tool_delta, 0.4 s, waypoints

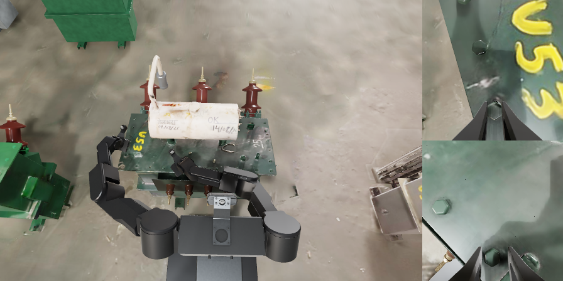R -163 1239 494, -38 87 31, 73 8 68, 27. L -466 1240 631, 14 90 40, 95 -1 -32, 15. Camera 1251, 2 88 47, 100 -2 0

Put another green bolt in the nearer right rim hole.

R499500502499498498493 L501502501501497501485
